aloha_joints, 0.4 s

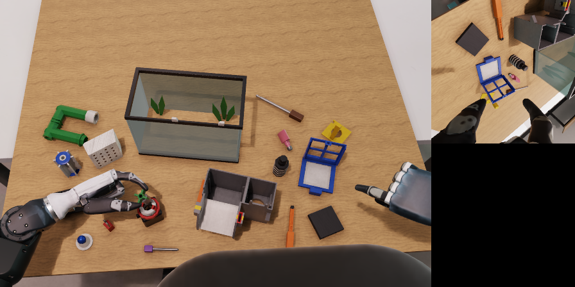R joints -25 -90 45 -27 -35 -13 -21, 340 -252 207, 49 35 -80, 29 80 52, 44, tips 11 89 175, 12 147 182, -3 97 122, -22 100 124, -41 101 123. L joints -24 47 -30 15 -36 -17 -41, 384 166 124, -32 -93 -18, 94 -34 8, 26, tips -10 96 175, -10 141 186, 4 98 123, 23 100 124, 41 103 123. Camera 109 34 886, 45 -2 -89, -5 -100 0
[-0.425, 0.816, -0.520, 0.259, -0.620, -0.303, -0.716, 0.26, -0.010, 0.096, 0.175, -0.010, 0.141, 0.186, 0.004, 0.098, 0.123, 0.023, 0.100, 0.124, 0.041, 0.103, 0.123, -0.431, -1.565, 0.782, -0.467, -0.607, -0.232, -0.371, 0.45, 0.011, 0.089, 0.175, 0.012, 0.147, 0.182, -0.003, 0.097, 0.122, -0.022, 0.100, 0.124, -0.041, 0.101, 0.123]

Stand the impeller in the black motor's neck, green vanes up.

[-0.422, 0.810, -0.517, 0.261, -0.614, -0.302, -0.722, 0.00, -0.010, 0.096, 0.175, -0.010, 0.141, 0.186, 0.004, 0.098, 0.123, 0.023, 0.100, 0.124, 0.041, 0.103, 0.123, -0.429, -1.571, 0.783, -0.464, -0.603, -0.234, -0.374, 0.51, 0.011, 0.089, 0.175, 0.012, 0.147, 0.182, -0.003, 0.097, 0.122, -0.022, 0.100, 0.124, -0.041, 0.101, 0.123]
